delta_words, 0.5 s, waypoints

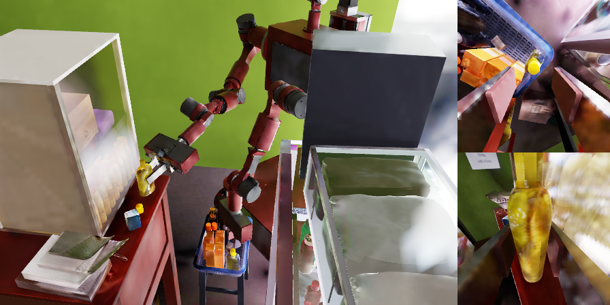R -240 645 819, -59 23 -78, -80 0 60, 28. L 20 1006 899, -1 100 0, 50 0 -87, 40. Camera 1481, 0 56 83, 100 0 0

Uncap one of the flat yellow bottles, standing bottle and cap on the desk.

R right 5 down 26 away 1 close 28 L left 4 down 48 near 2 open 1
